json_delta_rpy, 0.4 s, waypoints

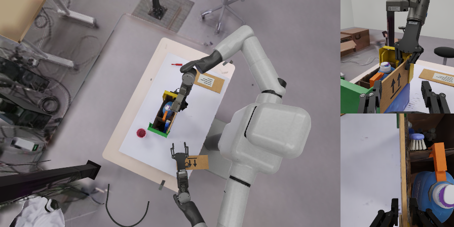R 364 -31 197, -1 50 -87, 100 2 0, 16. L 276 156 268, 50 -86 8, -87 -50 0, 55. Camera 313 192 1240, 8 -17 -98, -91 -42 0

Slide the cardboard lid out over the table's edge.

{"right": {"position": {"x": 0.1, "y": -16.4, "z": 27.4}, "rotation": {"roll": 0.1, "pitch": -0.2, "yaw": -0.5}, "grip": 0.22}, "left": {"position": {"x": -15.8, "y": 4.8, "z": -20.1}, "rotation": {"roll": -5.8, "pitch": 7.0, "yaw": 1.6}, "grip": 0.55}}
